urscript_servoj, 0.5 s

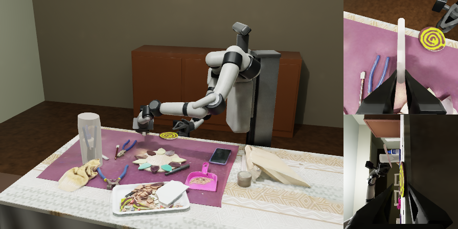R joints 9 70 -54 -114 119 -16 -47, 317 -122 7, 84 55 -2, -2 -1 -100, 34. L joints -34 33 -41 -90 -2 16 -67, 494 36 79, -5 -60 -79, -99 11 -2, 18. Camera 537 1797 820, -10 -93 -34, -99 11 0
servoj([0.1633, 1.2156, -0.9463, -1.9874, 2.0760, -0.2790, -0.8146]) # right
rq_move(158) # right
servoj([-0.5922, 0.5757, -0.7217, -1.5622, -0.0279, 0.2718, -1.1697]) # left
rq_move(204) # left

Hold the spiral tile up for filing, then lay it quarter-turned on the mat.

servoj([0.2008, 1.1820, -0.8765, -1.9823, 2.0491, -0.2575, -0.7709]) # right
rq_move(160) # right
rq_move(229) # left
